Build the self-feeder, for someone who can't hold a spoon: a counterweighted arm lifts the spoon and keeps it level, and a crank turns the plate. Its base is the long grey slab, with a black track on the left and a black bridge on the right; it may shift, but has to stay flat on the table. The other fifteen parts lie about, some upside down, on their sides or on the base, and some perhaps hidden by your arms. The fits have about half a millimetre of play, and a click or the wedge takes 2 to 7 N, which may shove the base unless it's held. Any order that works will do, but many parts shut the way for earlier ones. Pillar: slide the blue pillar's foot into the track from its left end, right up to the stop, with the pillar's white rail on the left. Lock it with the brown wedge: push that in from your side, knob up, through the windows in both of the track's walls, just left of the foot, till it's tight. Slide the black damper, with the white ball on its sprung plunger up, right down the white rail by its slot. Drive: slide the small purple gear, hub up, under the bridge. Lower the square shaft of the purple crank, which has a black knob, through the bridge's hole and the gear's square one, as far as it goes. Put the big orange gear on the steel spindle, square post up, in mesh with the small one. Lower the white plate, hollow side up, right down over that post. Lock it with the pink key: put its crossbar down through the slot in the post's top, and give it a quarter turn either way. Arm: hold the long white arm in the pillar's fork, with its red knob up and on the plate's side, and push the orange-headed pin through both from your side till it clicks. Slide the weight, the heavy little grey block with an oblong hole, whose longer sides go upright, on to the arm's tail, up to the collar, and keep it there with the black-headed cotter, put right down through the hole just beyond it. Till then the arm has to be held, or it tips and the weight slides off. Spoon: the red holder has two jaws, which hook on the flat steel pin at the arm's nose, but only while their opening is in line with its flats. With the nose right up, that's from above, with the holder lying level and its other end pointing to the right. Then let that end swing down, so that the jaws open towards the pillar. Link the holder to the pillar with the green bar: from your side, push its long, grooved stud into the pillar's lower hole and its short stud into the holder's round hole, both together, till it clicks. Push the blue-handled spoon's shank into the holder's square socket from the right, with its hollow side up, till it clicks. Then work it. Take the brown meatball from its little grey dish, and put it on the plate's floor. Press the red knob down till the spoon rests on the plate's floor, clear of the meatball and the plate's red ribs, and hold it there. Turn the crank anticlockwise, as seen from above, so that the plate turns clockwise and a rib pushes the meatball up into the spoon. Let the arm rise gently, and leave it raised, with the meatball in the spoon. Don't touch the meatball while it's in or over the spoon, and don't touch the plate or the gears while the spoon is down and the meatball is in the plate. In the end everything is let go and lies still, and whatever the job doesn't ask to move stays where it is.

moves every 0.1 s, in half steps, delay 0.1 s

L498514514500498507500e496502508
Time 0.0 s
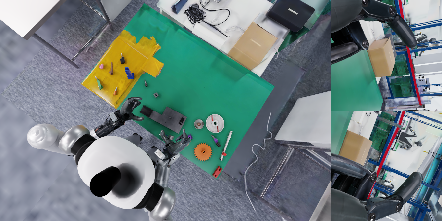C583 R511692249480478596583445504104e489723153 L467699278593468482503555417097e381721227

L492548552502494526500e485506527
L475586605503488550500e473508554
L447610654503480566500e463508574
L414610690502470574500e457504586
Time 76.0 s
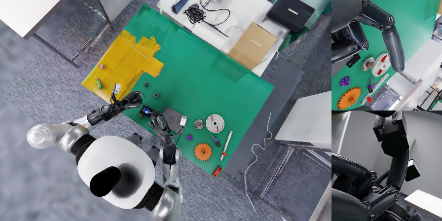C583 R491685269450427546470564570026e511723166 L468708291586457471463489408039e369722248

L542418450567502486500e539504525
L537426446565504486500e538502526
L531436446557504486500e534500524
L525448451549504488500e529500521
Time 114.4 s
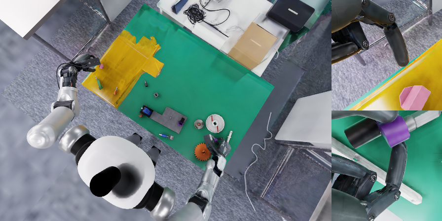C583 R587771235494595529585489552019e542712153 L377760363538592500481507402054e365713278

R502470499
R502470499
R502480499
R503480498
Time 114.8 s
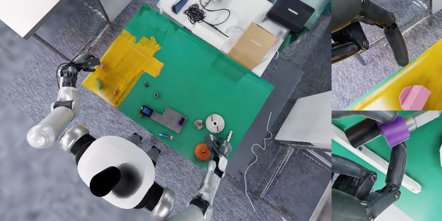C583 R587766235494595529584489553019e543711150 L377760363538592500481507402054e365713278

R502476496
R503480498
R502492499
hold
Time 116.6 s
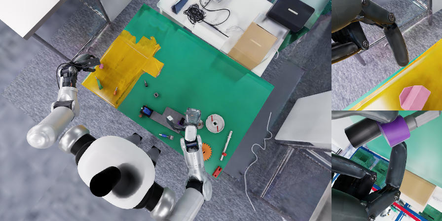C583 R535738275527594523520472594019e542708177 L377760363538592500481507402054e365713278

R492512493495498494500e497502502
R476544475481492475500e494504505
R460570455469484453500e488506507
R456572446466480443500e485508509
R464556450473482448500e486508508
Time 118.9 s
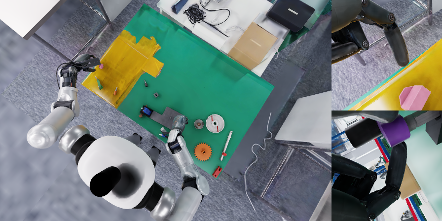C583 R527760263563577509495493600019e539710178 L377760363538592500481507402054e365713278

R500508500
R500508500
R499508498
R499508498
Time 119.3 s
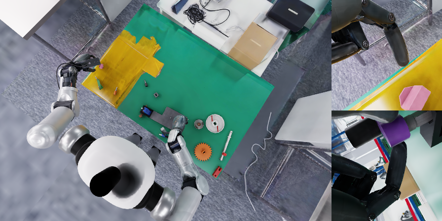C583 R527761263563577509495493600019e539710178 L377760363538592500481507402054e365713278

R499508498
R500510500
R498510501
R497508500
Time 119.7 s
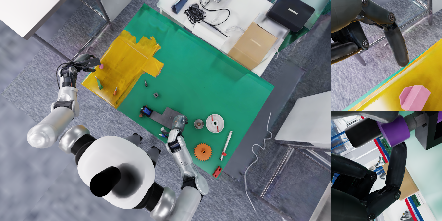C583 R527763263563577509495493600018e538711178 L377760363538592500481507402054e365713278

R499506498
R499508498
R500510500
R500508500
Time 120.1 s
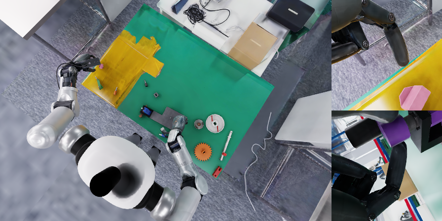C583 R527764263563577509495493600018e538711178 L377760363538592500481507402054e365713278

R499506498
R499508498
R499510498
R500508500
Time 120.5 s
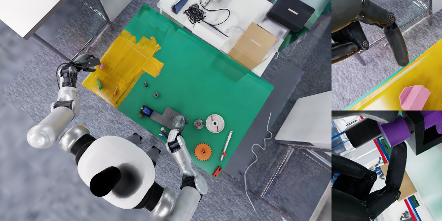C583 R527765263563577509495493600018e537711178 L377760363538592500481507402054e365713278

R500504500
hold
hold
hold
R499500498500500500514
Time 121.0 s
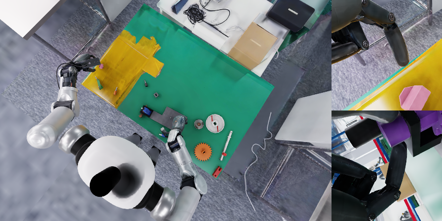C583 R527766263563577509495493600018e537711178 L377760363538592500481507402054e365713278

R499500498500500500505
R500496500500500500504
R500494500
R500490500500500500509
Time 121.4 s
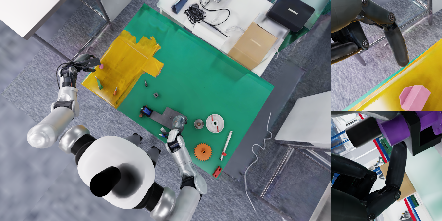C583 R527766263563577509495492600021e537711178 L377760363538592500481507402054e365713278

R503486500500502500508
R492494499500502500509
R479504499500500500507
R474508499500500500505
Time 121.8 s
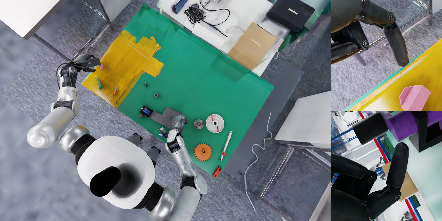C583 R526764263564577509495492600029e537712178 L377760363538592500481507402054e365713278

R476508498
R473508498
R473508498
R486492498
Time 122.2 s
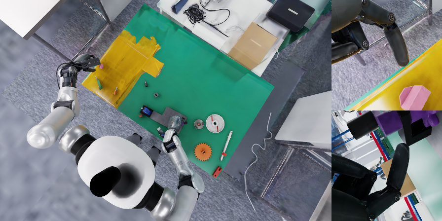C583 R521766263564577509496492600031e534713179 L377760363538592500481507402054e365713278

R496478498
R500470500
R503470500
R503468500
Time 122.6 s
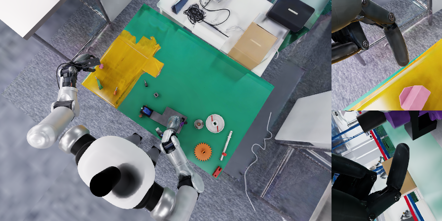C583 R519762262564576509495492600031e534713179 L377760363538592500481507402054e365713278

R503468500
R501470502
R501470502
R503468500
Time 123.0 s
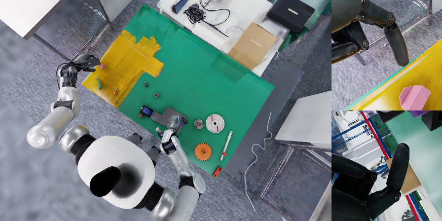C583 R519756263564576509495492600031e535712179 L377760363538592500481507402054e365713278

R503468500
R502470499
R500470500
R501470502500500500514
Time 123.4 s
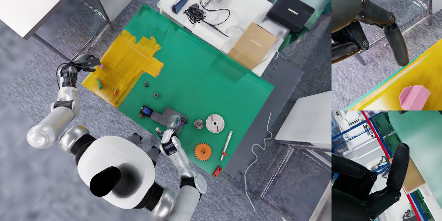C583 R519750262564576509495492600031e537711180 L377760363538592500481507402054e365713278

R501468502500500500514
R500468500498500501509
R500480500
R501492502
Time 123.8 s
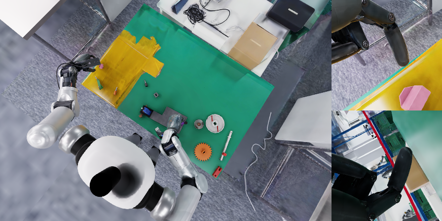C583 R519744262564577508496493600042e538710181 L377760363538592500481507402054e365713278

hold
hold
R503500498501502502500e499502496
R509502495502508506500e496508488
R520506493505516514500e489516476
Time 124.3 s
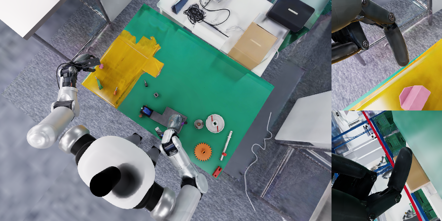C583 R520744262563577508497492600042e537710180 L377760363538592500481507402054e365713278

R530508487506524518500e480524465
R545516476507532520500e475528454
R559522465509540521500e470530445
R574530448507546522500e466530436
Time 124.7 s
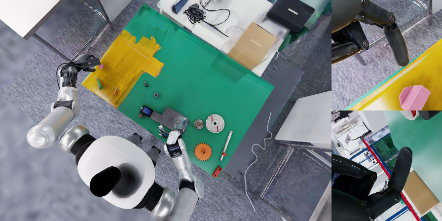C583 R527745260554584501517488598042e533715173 L377760363538592500481507402054e365713278

R586538431505550519500e464528430
R593546414502552516500e461524426
R595548397500552513500e461518426
R594548385499552508500e462512428
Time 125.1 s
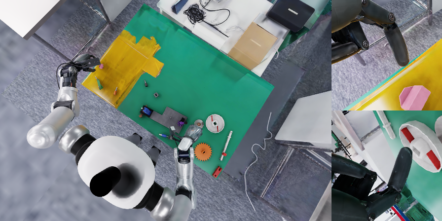C583 R545753246541591488551488585042e526720160 L377760363538592500481507402054e365713278

R587544380495548504500e465508431
R574538383494542502500e468504439
R560530394494536499500e473500448
R545522415496528498500e480498460
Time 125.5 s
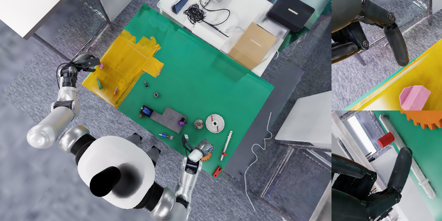C583 R561761223532591474576492565042e520721148 L377760363538592500481507402054e365713278

R525512448496516498500e489498476
R510504477497506500500e495500491
R504500495
hold
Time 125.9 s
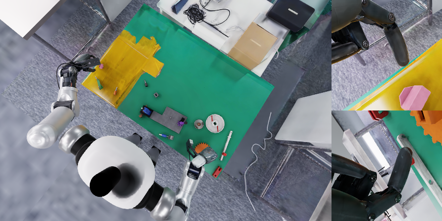C583 R566763214530590469582492557042e517721143 L377760363538592500481507402054e365713278

hold
hold
R500512500
R500522500
R497520500
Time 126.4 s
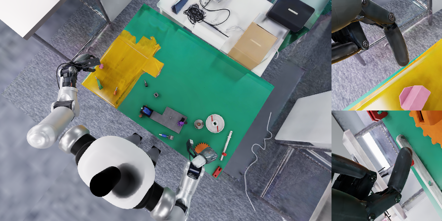C583 R566764214530590469582493557042e517721144 L377760363538592500481507402054e365713278

R497518500
R498522501
R498522501
R498520501500500500489
